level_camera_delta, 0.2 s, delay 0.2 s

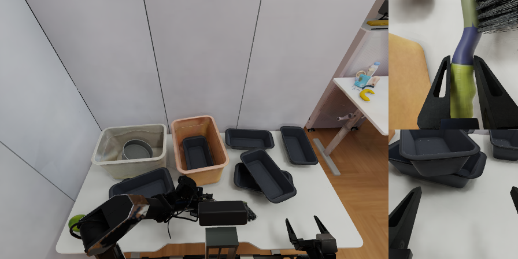R 360 705 213, -5 7 100, 100 -7 6, 97. L 36 750 311, 70 64 32, -7 51 -86, 26. Camera 815, -2 72 69, 100 3 0

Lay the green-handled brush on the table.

L500526499499501501474
